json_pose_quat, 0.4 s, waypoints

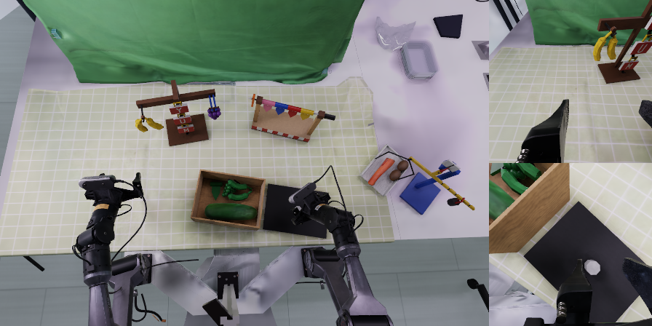R 177 -250 78, 34 22 -92, 57 -82 1, 57. L 255 313 192, 82 0 -57, 0 -100 1, 96. Camera 22 1 1045, 30 -7 -95, -4 -100 6
{"right": {"position": [0.177, -0.250, 0.078], "rotation": [0.054, -0.934, -0.294, -0.197], "gripper": 0.057}, "left": {"position": [0.255, 0.313, 0.192], "rotation": [0.002, 0.886, 0.002, 0.463], "gripper": 0.096}}

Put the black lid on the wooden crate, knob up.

{"right": {"position": [0.167, -0.252, 0.072], "rotation": [0.058, -0.936, -0.294, -0.185], "gripper": 0.058}, "left": {"gripper": 0.097}}
